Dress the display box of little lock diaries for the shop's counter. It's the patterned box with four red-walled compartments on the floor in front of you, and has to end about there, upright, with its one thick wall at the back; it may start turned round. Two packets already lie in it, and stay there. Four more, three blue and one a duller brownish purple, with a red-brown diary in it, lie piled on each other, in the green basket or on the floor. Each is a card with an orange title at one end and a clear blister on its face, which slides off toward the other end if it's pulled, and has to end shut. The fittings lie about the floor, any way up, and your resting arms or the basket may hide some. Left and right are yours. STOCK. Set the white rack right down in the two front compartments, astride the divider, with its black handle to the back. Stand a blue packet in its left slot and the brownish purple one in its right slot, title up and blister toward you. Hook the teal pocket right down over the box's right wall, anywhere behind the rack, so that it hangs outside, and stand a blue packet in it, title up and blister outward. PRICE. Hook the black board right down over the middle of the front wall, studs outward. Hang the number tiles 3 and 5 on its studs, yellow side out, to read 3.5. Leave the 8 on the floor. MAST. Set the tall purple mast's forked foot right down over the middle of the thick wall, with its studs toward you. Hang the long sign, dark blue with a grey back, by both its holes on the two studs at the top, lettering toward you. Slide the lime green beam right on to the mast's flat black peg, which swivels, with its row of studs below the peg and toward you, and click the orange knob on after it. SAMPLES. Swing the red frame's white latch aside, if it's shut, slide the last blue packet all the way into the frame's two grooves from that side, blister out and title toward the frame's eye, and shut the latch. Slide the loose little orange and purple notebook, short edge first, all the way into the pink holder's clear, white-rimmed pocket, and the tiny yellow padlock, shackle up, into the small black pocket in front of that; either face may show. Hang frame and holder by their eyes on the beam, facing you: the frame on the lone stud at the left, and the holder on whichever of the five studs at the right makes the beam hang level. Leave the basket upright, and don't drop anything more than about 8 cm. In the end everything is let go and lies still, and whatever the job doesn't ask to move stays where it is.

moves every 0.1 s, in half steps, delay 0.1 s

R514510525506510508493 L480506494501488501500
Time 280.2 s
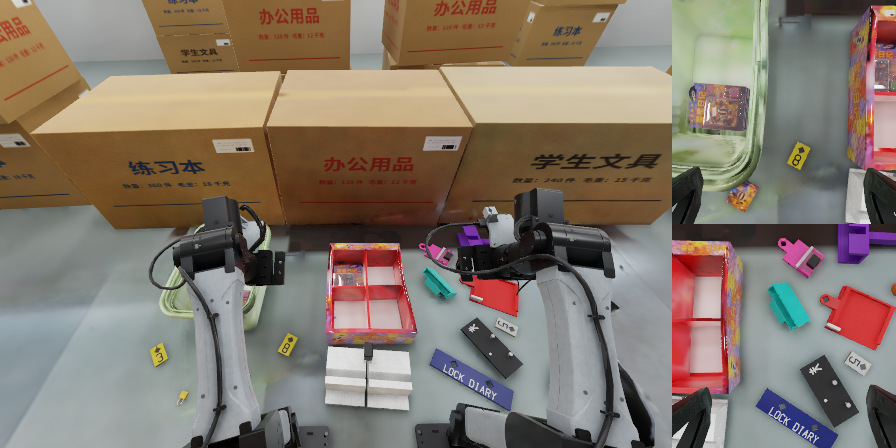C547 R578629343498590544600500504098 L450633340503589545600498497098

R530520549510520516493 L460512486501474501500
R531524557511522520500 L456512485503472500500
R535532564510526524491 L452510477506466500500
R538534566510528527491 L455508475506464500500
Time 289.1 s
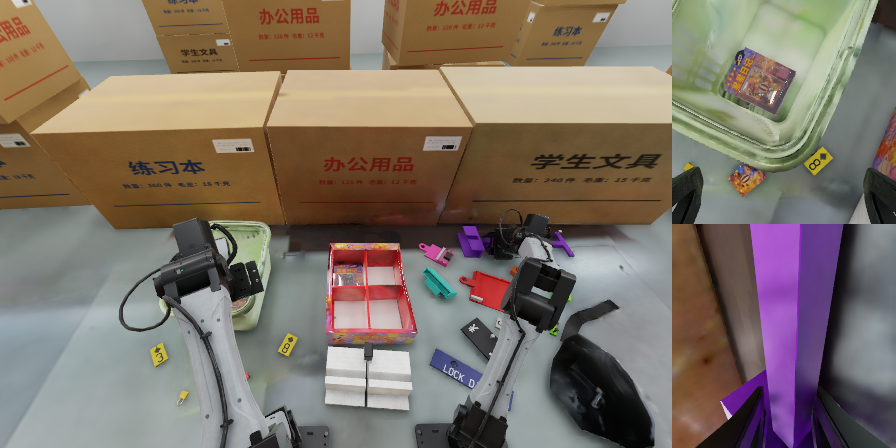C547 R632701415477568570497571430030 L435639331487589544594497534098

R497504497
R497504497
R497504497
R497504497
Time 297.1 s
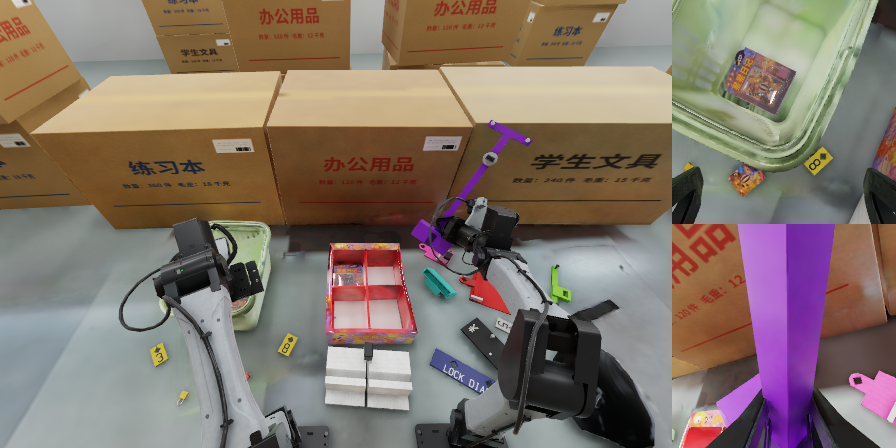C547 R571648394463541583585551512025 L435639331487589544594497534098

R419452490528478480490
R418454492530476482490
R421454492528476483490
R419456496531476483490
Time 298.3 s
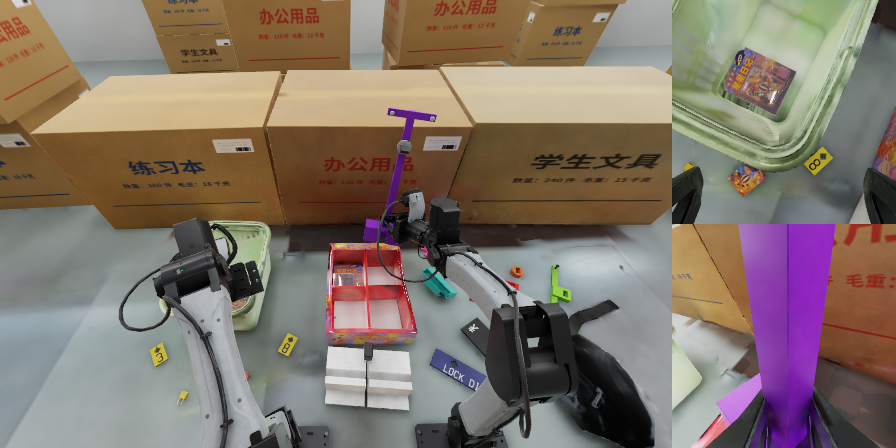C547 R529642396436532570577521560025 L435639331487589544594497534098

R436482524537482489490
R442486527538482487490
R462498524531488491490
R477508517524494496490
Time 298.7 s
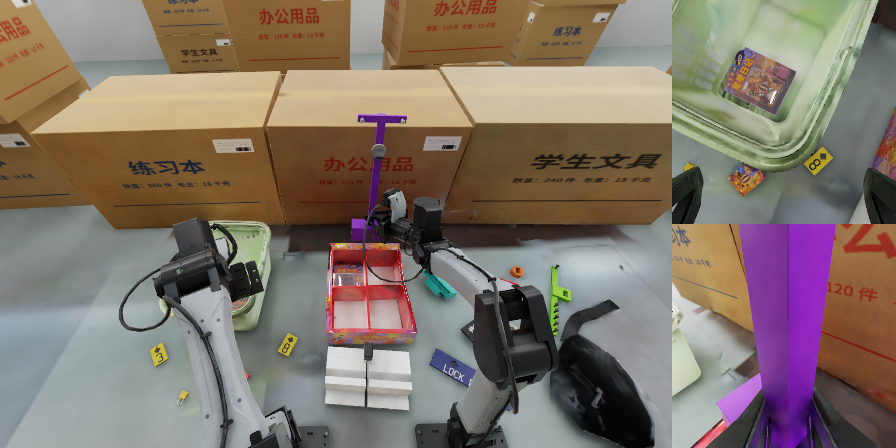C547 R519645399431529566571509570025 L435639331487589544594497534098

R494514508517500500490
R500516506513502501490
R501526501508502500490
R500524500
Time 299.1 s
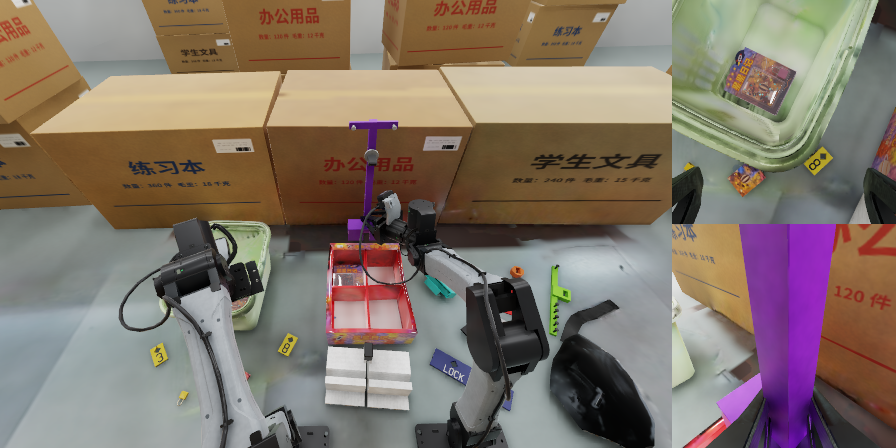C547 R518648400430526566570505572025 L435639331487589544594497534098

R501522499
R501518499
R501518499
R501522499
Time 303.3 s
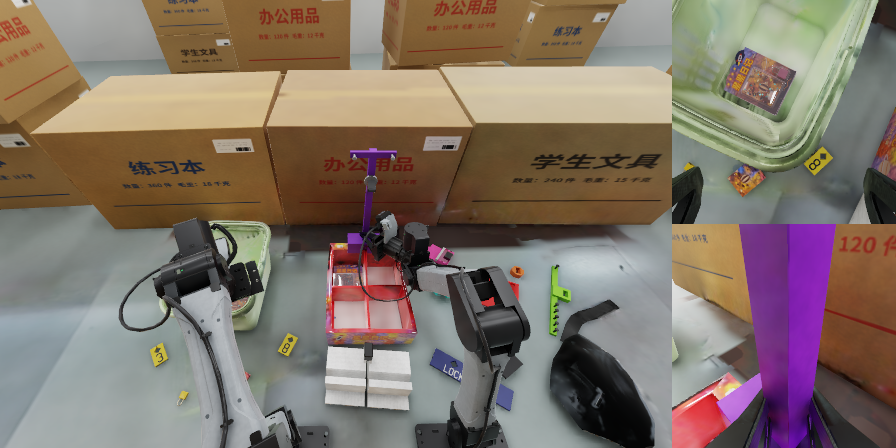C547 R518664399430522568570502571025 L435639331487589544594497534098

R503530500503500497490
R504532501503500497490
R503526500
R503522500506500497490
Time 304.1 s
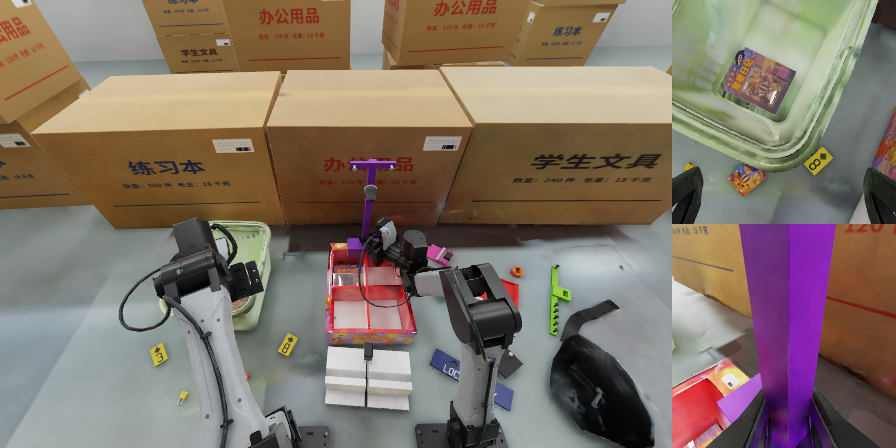C547 R518670398430520568570501572025 L435639331487589544594497534098

R501518499
R501516499
R501514499
R501514499
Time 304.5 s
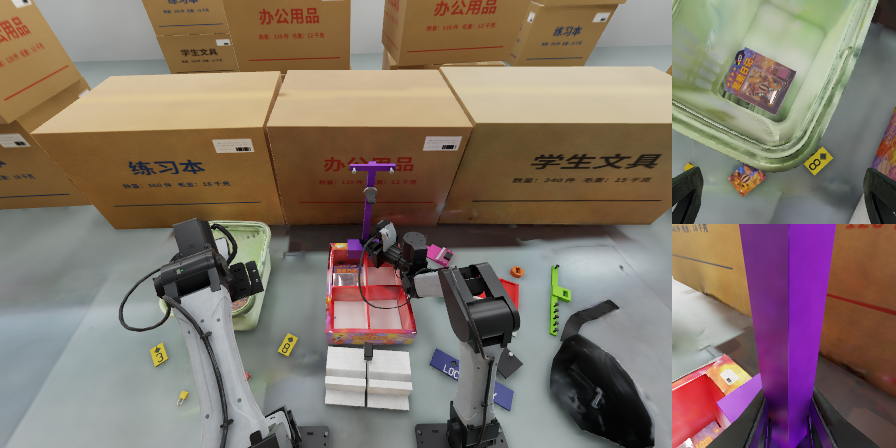C547 R518671398430520568570500572025 L435639331487589544594497534098

R501514499
R503514500
R503512500
R500508500
R500508500
R500508500
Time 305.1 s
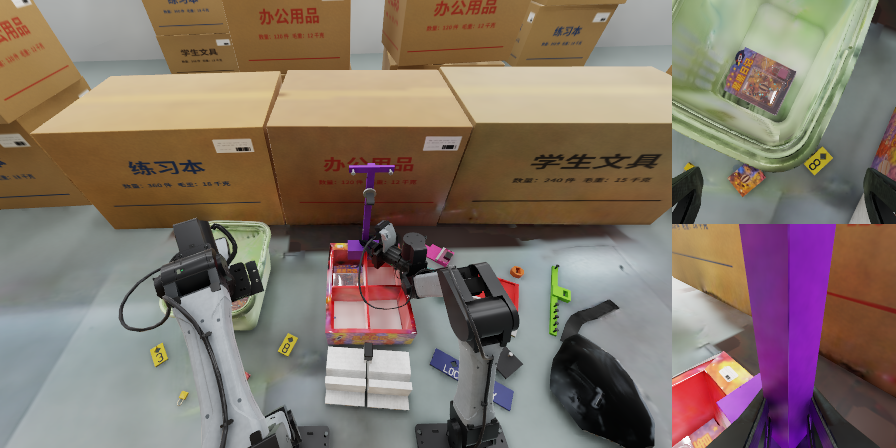C547 R518671398430520568570499572025 L435639331487589544594497534098

R501508499
R501506499
R501506499
R501506499
R501506499
R501506499
R501506499
R501506499
R500506500
R500506500
R500506500
R501506499
R500506500
R500506500
R500506500
R500506500
R500502500
R500500500
R499498499497500500514
R497496497499498501510
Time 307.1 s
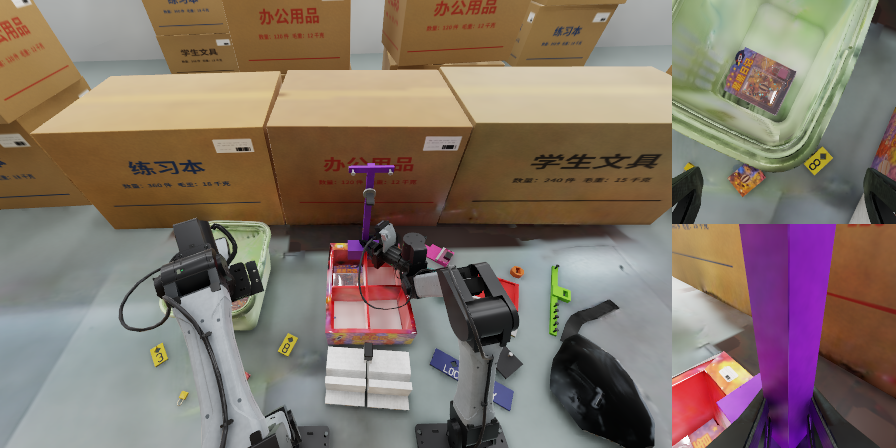C547 R518671398430520568570498572026 L435639331487589544594497534098

R513496487497500500508
R524494479
R530492470
R525476477
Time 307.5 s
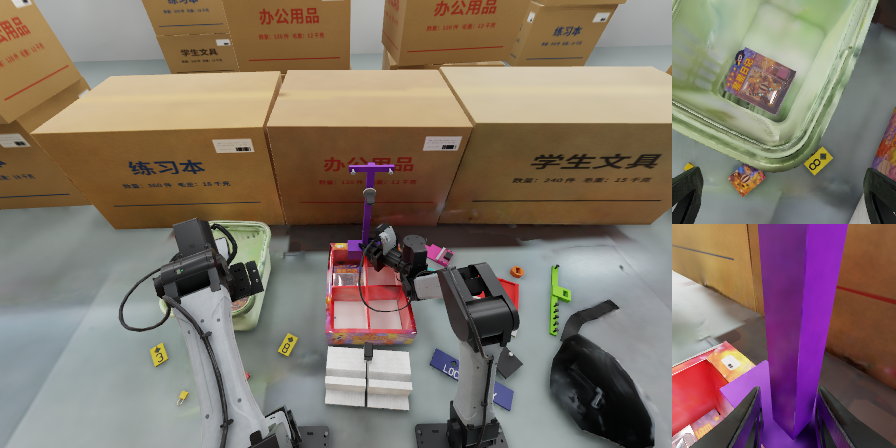C547 R520674396430522568569498572035 L435639331487589544594497534098

R523472480
R517470480
R516472479
R518472482
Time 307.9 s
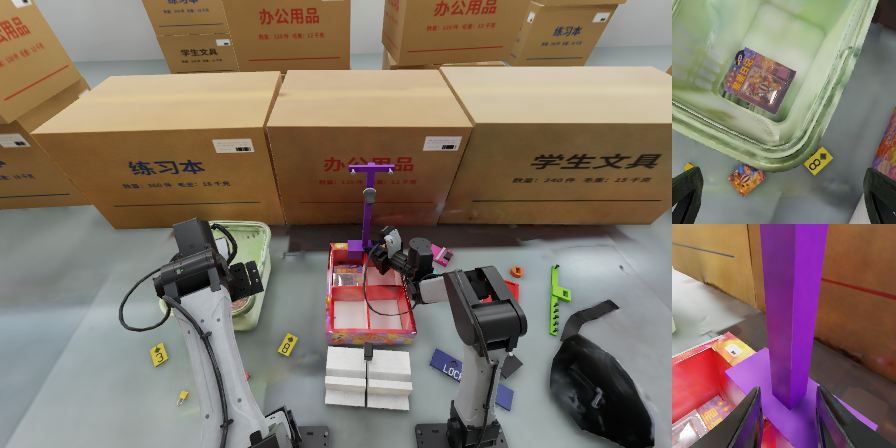C547 R523673393430523568569498572035 L435639331487589544594497534098

R517472483
R517472483
R516472484
R511470489
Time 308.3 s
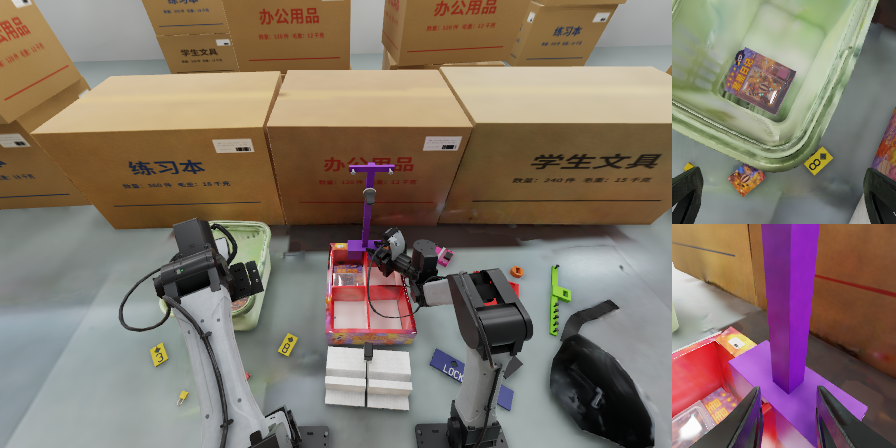C547 R525673392430523568569498572035 L435639331487589544594497534098

R508472492
R506474492
R506474492
R504474493
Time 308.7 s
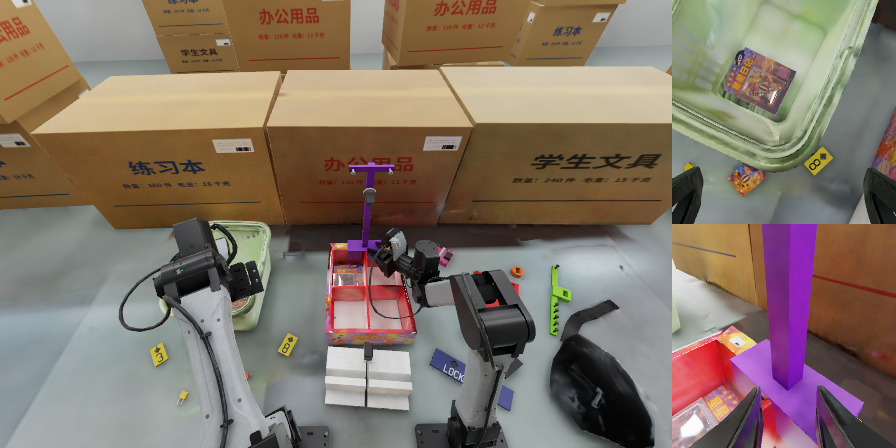C547 R525673391430523568569498572035 L435639331487589544594497534098

R506472494
R504478496
R503490497
hold
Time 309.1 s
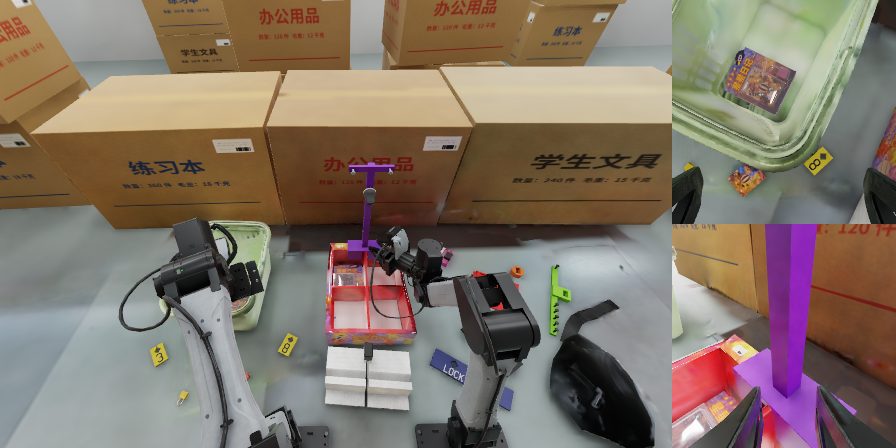C547 R526669391430520568569497572035 L435639331487589544594497534098

R499504499
R500504500
hold
hold
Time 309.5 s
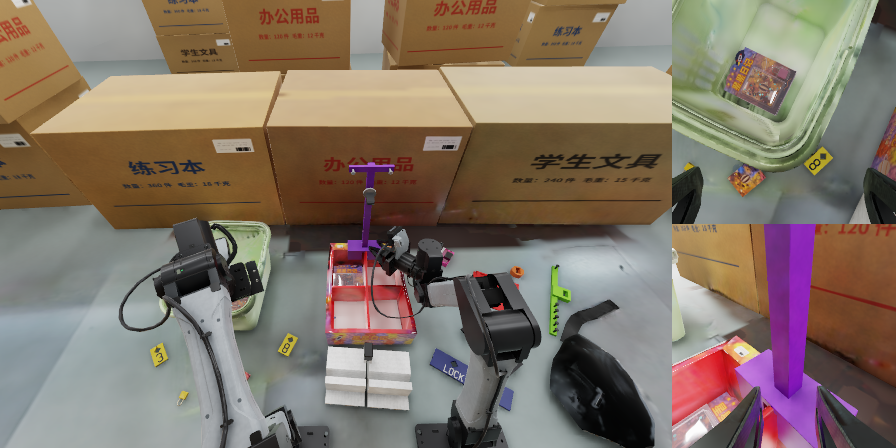C547 R526669390429520568569499572035 L435639331487589544594497534098

R521498493490510496508 L527512496496498499487
R544494487483518494508 L555522490493498499487
R558488484479524493500 L572530484489498497493
R568486483476530490511 L579532477489498497485
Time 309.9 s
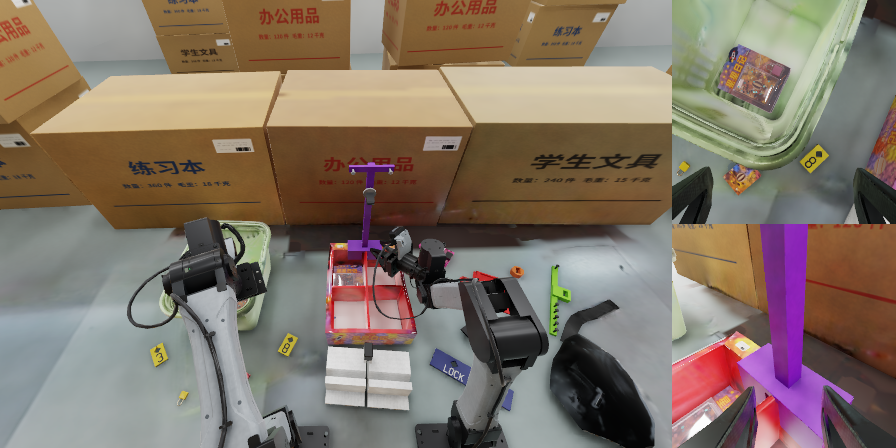C547 R530666388433524570572501569042 L442642331489590542595497531086

R568500477472530489511 L575530473492496497485
R566512473469530489506 L573532474492496497492
R571516469470532487514 L573532472492498497485
R572516465469532486513 L573530472493498499485
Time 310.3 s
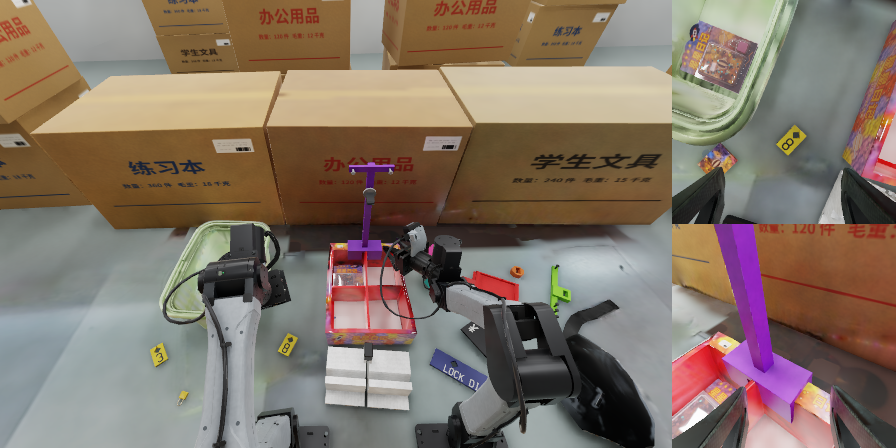C547 R540662385444533576582504558059 L456646329493592539596496526064

R571514460469532486507 L571530472493500499492
R572508456472532486514 L571530469496502499487
R572508453472534486514 L569530467496502499487
R572508450473534484508 L569530467497504500493
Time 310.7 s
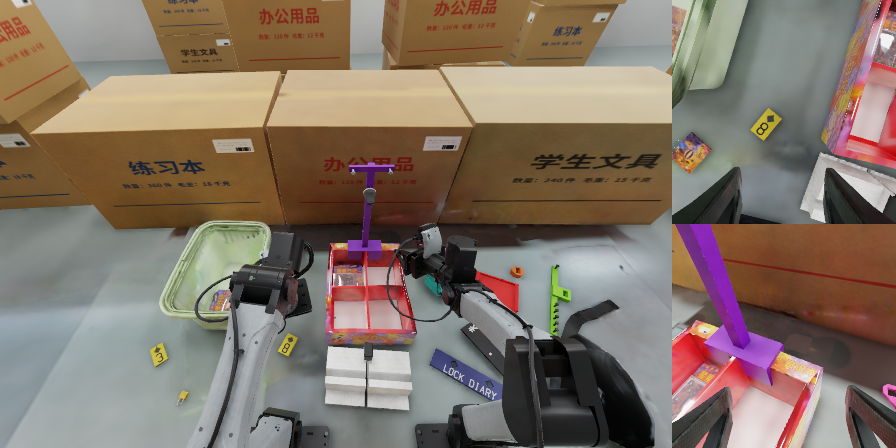C547 R551658378458543580590506544078 L470650326497593537598495519044

R571510443472534486515 L568528469499506501500
R572508439470534484515 L565530469499506501500
R572506439470534487508 L565528472501508501500
R569502436470534487505 L566528470501508501500
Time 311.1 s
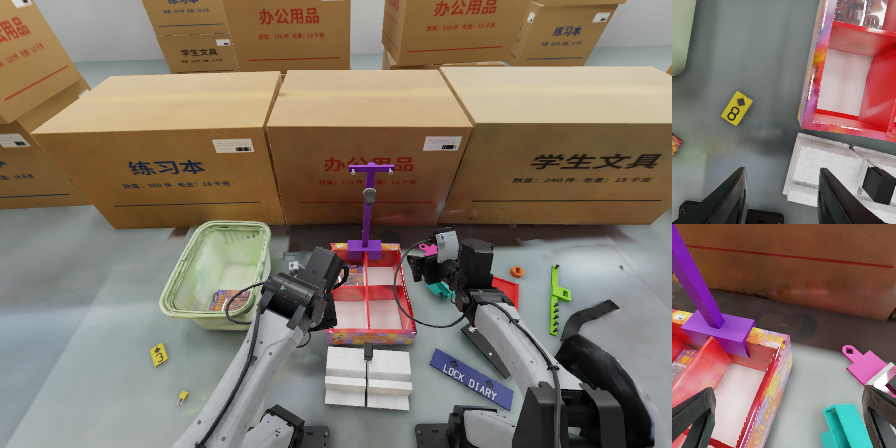C547 R561656369474553580596504529093 L483654321502594534599495509044

R568492438472534489505 L566530470501508501500
R566480436473532487500 L566532470501508501500
R565474435472532489500 L564536467500508503500
R562476432470532490500 L565538466499508504500
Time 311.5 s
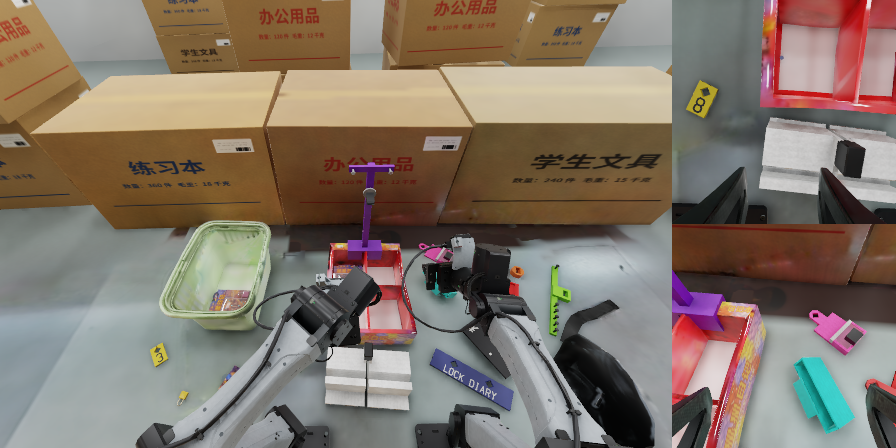C547 R570653360489563577599502513097 L496658316506594534600494498044

R558482431469530492500 L564538465500508506500
R554484429466530494500 L561540465500506506500
R551482429465528496500 L561542465503504506500
R548480432465526499500 L557540466503504506500
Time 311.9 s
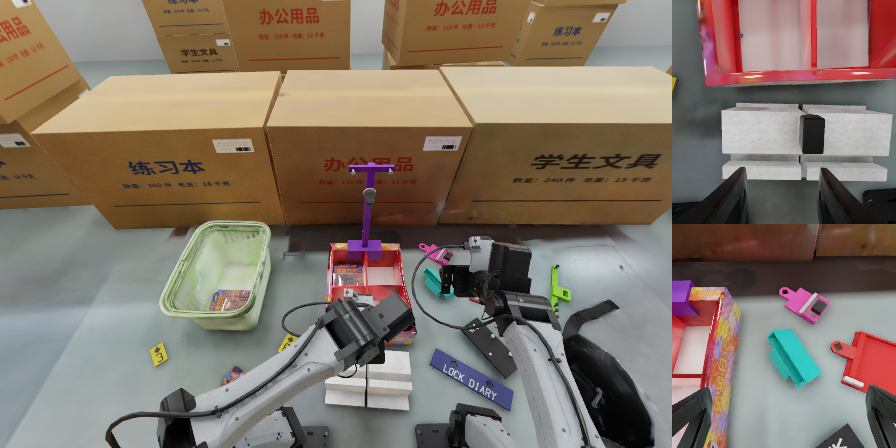C547 R578648351500572569600501499097 L508663309509594532599495488044

R548472429463528500500 L534530480
R549468428459530501500 L511518494504494504500
R535482445465524501500 L494510503504492504500
R534486452465522504500 L489508503503494506500
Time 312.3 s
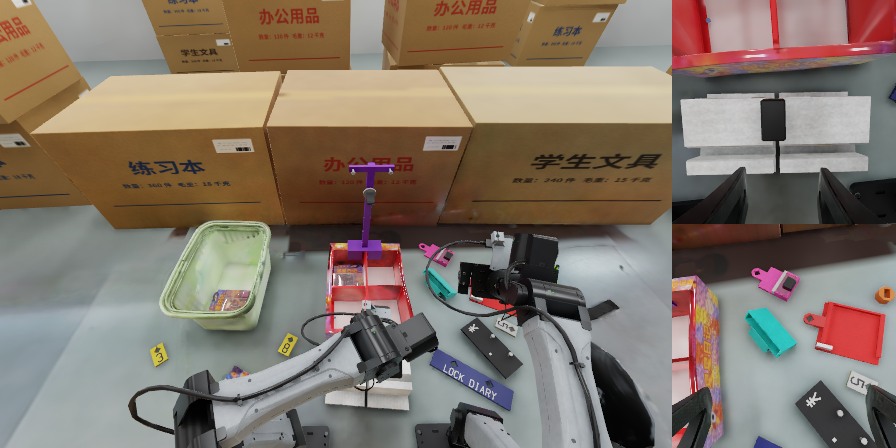C547 R586640343509580560599500484097 L514666306510594532599494487044

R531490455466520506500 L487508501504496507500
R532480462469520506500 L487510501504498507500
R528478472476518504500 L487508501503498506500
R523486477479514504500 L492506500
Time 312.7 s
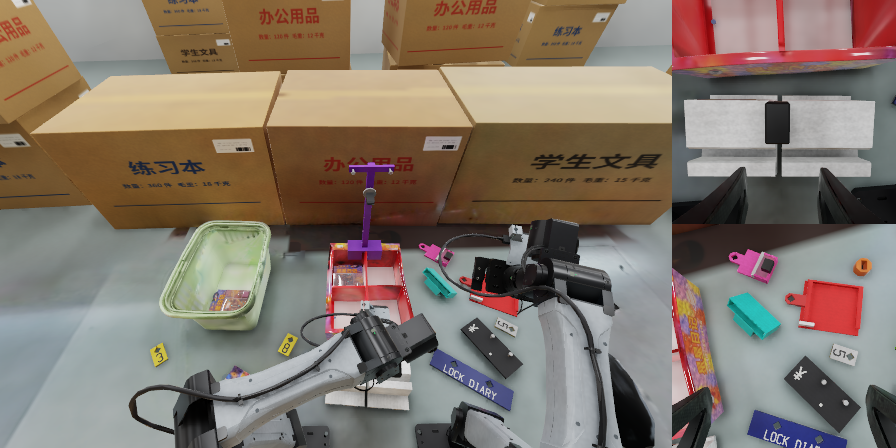C547 R590636339511586549597502475097 L513667307508594533599496489044

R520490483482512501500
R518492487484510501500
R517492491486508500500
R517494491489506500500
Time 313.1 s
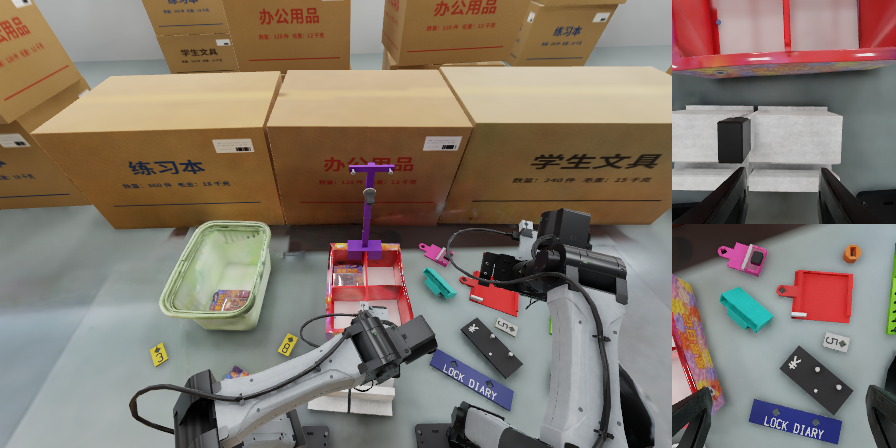C547 R593633337512589544595502470097 L512667307507594533599497489044

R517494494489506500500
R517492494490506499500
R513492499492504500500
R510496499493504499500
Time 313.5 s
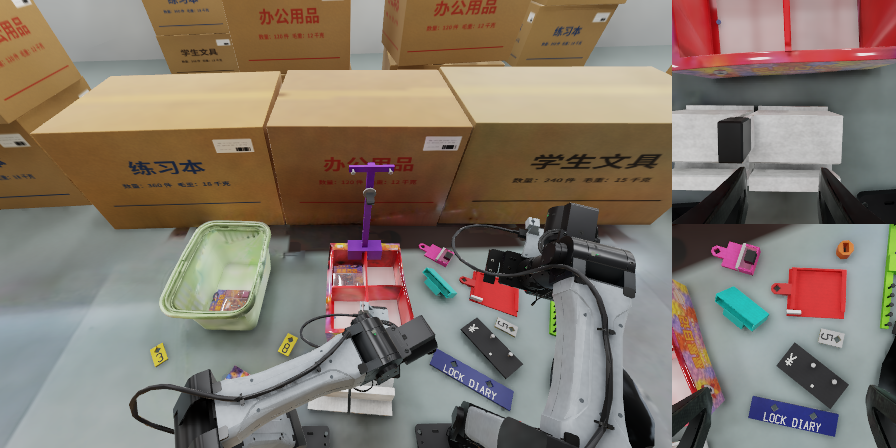C547 R594632337512590542595502468097 L512667307507594533599497489044

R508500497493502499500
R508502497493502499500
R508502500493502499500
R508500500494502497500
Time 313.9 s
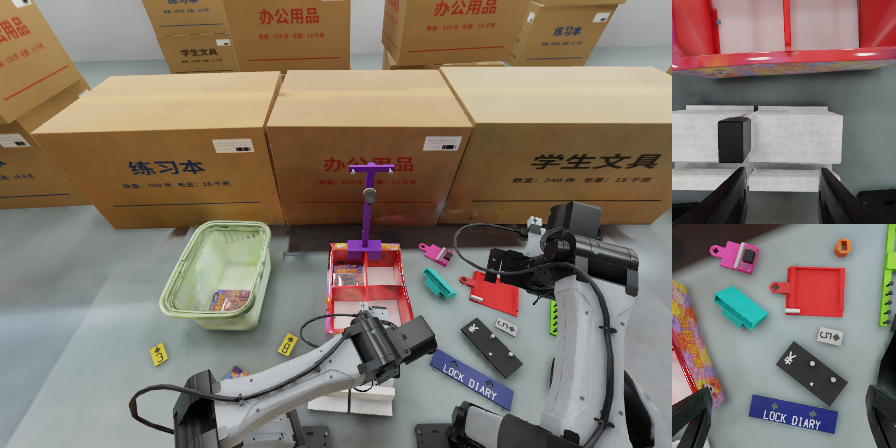C547 R595632337512590541594502467097 L512667307507594534599497489044

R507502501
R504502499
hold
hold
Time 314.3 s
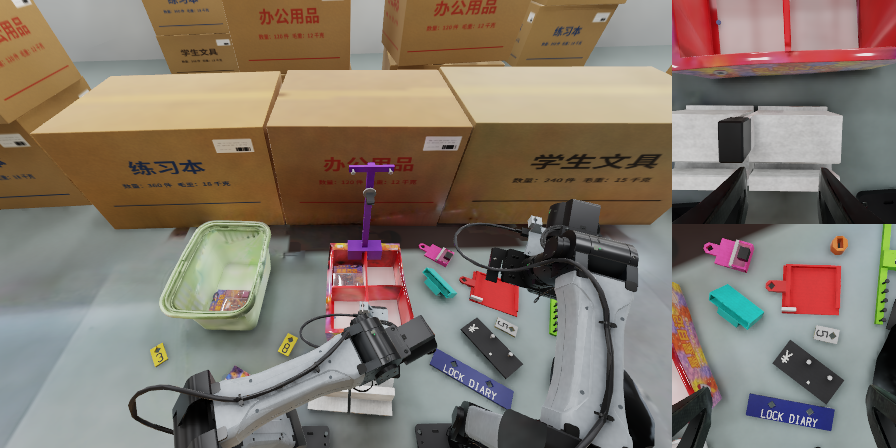C547 R596632337514591539594501466097 L512667307507594534599497489044

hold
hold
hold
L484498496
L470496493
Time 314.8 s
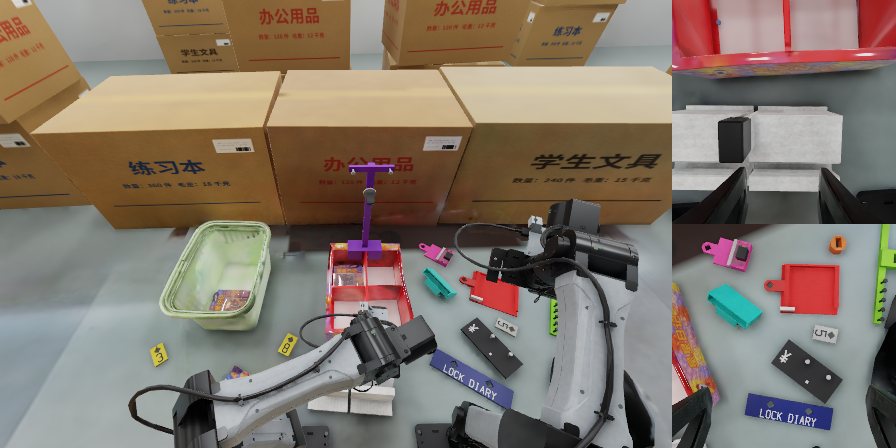C547 R596632337514591539594500466097 L512667307507594534599497489044

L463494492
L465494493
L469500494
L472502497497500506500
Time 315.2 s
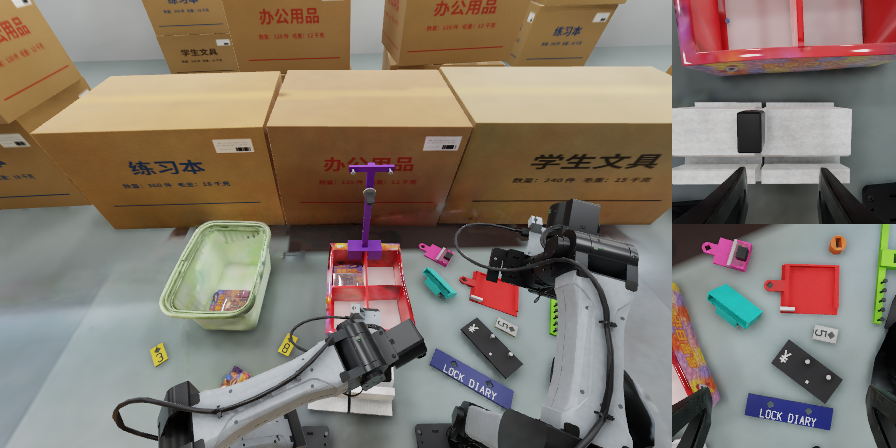C547 R596632337514591539594500466097 L507666305509593535599495488044

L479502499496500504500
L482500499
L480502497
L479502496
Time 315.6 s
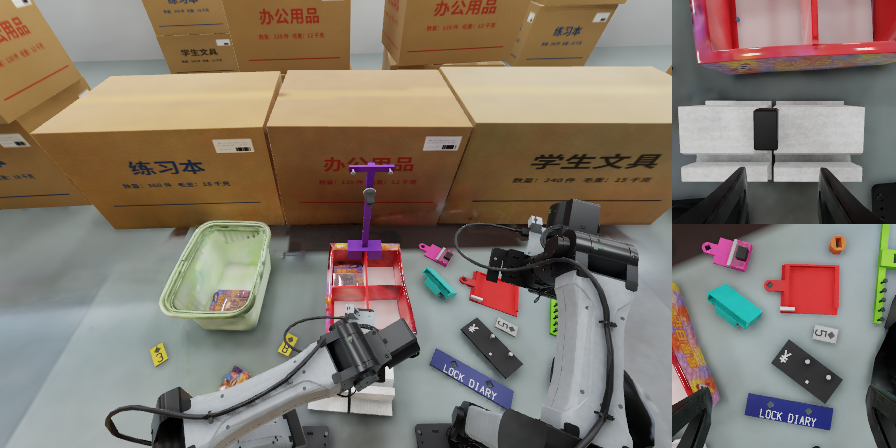C547 R596632337514591539594500466097 L505666305508593535599496488044

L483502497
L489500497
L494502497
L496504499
